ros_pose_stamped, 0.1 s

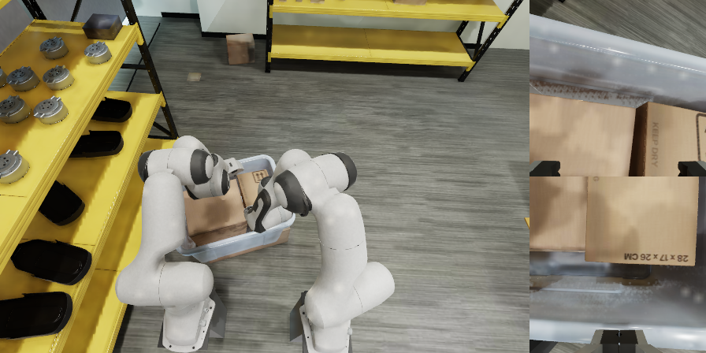R 394 -13 373, -2 3 -100, 37 -93 -4, 1. L 607 195 341, 31 -12 -94, 43 -87 25, 75. Camera -164 -13 1559, 55 1 -84, 5 -100 2
right_pose: {position: {x: 0.3938, y: -0.0131, z: 0.3726}, orientation: {x: -0.982, y: -0.191, z: 0.008, w: 0.017}}
right_gripper: {position: 0.0006}
left_pose: {position: {x: 0.6069, y: 0.1950, z: 0.3415}, orientation: {x: 0.957, y: 0.237, z: 0.139, w: 0.096}}
left_gripper: {position: 0.0747}

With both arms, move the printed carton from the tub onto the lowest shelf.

right_pose: {position: {x: 0.3989, y: 0.0045, z: 0.3309}, orientation: {x: -0.980, y: -0.199, z: -0.006, w: 0.010}}
right_gripper: {position: 0.0004}
left_pose: {position: {x: 0.6804, y: 0.1381, z: 0.3320}, orientation: {x: 0.966, y: 0.203, z: 0.126, w: 0.094}}
left_gripper: {position: 0.0778}
